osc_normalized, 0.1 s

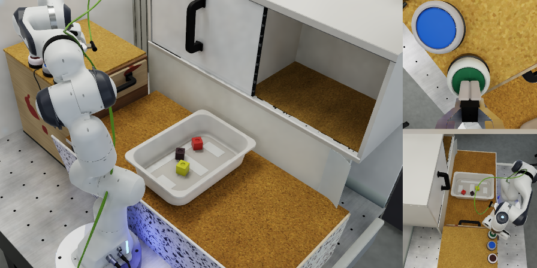R 169 473 255, 0 -1 -100, 85 -53 0, 0. Camera -620 -923 1254, 58 50 -64, 69 -72 5

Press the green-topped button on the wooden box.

[0.000, -0.001, -0.011, 0.000, 0.000, 0.000, 1.00]
